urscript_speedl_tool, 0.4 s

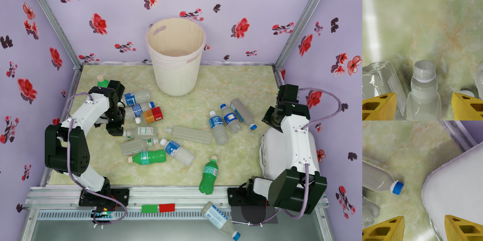R 392 774 429, 25 91 34, 82 -1 -58, 37. L -263 851 443, -2 100 0, -5 0 100, 51. Camera 946, 1 87 49, 100 -1 0

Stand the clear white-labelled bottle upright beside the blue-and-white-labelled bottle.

speedl(in_tool([0.000, 0.000, 0.000, 0.00, 0.00, 0.00]), a=5) # right
rq_move(156) # right
speedl(in_tool([0.003, -0.014, 0.090, 0.06, 0.02, 0.00]), a=5) # left
rq_move(120) # left
